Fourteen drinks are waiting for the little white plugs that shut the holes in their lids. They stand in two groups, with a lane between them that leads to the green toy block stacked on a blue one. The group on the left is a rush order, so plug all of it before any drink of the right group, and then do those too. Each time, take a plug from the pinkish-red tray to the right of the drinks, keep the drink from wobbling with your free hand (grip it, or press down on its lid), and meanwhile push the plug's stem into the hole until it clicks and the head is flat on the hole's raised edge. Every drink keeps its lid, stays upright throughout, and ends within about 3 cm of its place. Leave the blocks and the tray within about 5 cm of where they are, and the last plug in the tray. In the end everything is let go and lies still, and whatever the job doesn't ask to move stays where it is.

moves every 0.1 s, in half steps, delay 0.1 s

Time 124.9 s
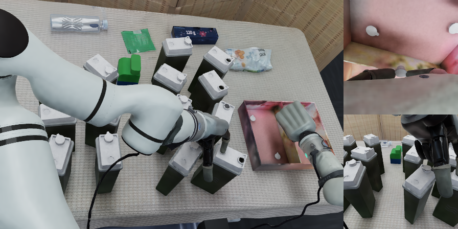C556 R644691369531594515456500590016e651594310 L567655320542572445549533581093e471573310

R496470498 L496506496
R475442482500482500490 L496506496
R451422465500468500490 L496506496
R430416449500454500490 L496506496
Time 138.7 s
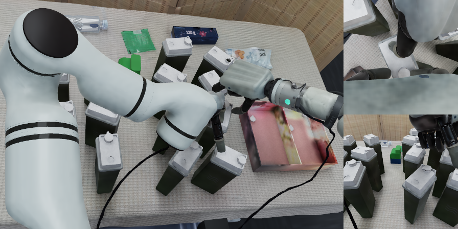C556 R580657361490597480425505566030e624548316 L572654339559572463519533593093e483574314

R515470507500508500500 L498506494
R527458514500516502500 L496506496
R560474526498536506500 L498500496
R587494534497550510500 L502492498
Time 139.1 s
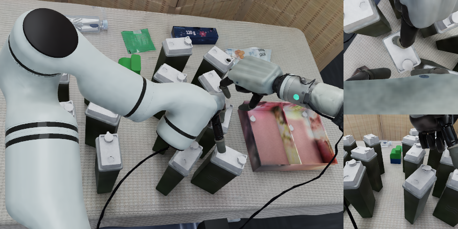C556 R584652363486597480432505573031e626545313 L572654339559572462519533592093e483573313

R607516535495562512500 L502472504500498502500
R611526536497566512500 L503454508500496500500
R610538528499566514500 L503444544502482498500
R608544526499566514500 L505444572504468498500
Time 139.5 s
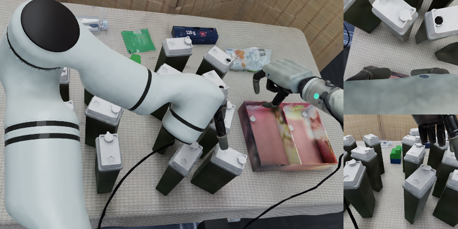C556 R603655369472595485463504593031e629547313 L571651339558572462517535592093e484569313

R610550526501566514500 L505454604504456500500
R608550526503566514500 L506468618504448500500
R606554525505566514500 L504494608502452500500
R604556525507566512500 L502518588498460500500
